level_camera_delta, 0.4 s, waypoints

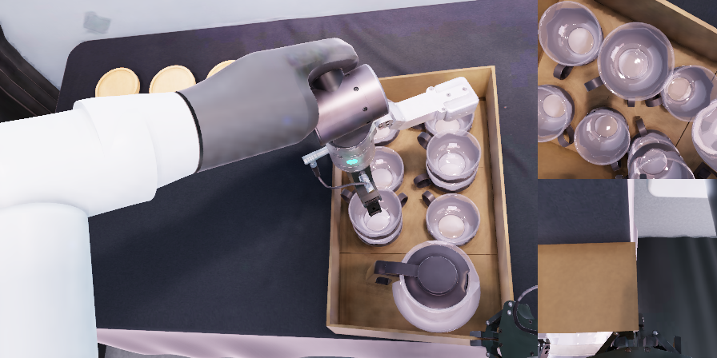R 83 792 77, -70 71 8, -12 0 -99, 3. L -54 778 291, 0 100 -1, 37 -1 -93, 20. Camera 875, -23 90 37, 97 25 0

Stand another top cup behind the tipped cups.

R500500500500500500497 L501505501501500500480
